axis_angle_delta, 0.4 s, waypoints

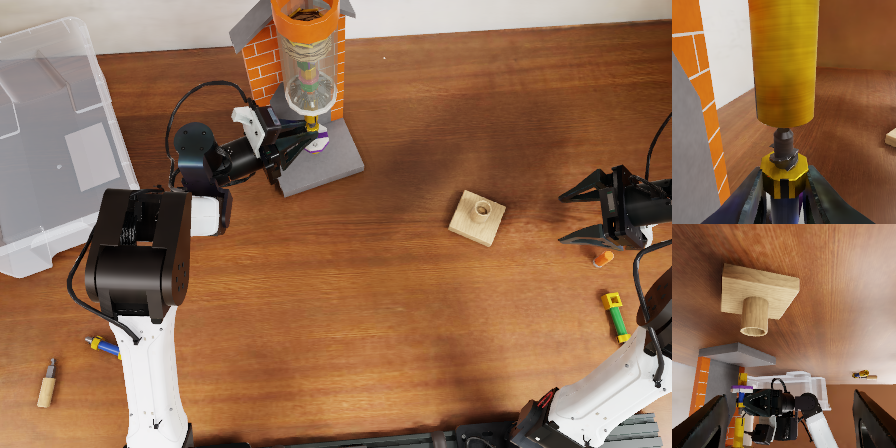R 305 -338 134, 16 69 -71, -98 20 -3, 60. L 491 35 119, 35 -94 1, -94 -35 0, 19. Camera 23 29 893, 37 -3 -93, -8 -100 0

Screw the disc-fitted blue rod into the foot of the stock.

right position: 0.0 0.0 0.0; rotation: -0.81 -0.56 -0.17 0.2; gripper: 6.1
left position: -0.2 0.1 0.3; rotation: -0.16 0.06 0.99 0.5; gripper: 0.6
